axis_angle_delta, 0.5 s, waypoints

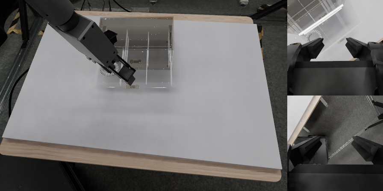R 366 -468 338, -1 0 -100, 1 -100 0, 74. L 528 38 129, 26 -9 -96, 22 -96 15, 58. Camera 418 -231 566, 24 37 -90, 78 -62 -5

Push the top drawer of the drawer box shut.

right position: 0.0 0.0 0.0
left position: -0.2 -3.2 0.3; rotation: -0.32 -0.07 0.94 24.8; gripper: 5.9
